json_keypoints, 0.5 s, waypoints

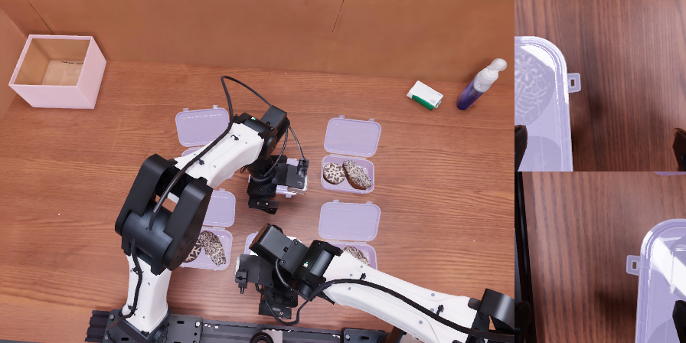R 107 17 60, -12 33 -94, 99 -2 -13, 90. L 322 14 59, -16 -31 -94, -98 12 13, 90. Camera 44 42 803, 41 2 -91, 8 -100 1
{"right": {"points": [121.5, -22.2, 172.1, 52.5, 18.1, 67.0, 161.5, 16.0, 52.3]}, "left": {"points": [340.6, 51.1, 171.8, 267.2, 20.6, 66.3, 376.0, 6.9, 52.5]}}

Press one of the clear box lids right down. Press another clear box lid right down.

{"right": {"points": [142.6, -41.2, 225.6, 77.6, 6.0, 120.6, 188.1, 4.1, 110.0]}, "left": {"points": [346.8, 68.5, 226.3, 281.5, 34.6, 116.4, 391.8, 24.3, 110.1]}}
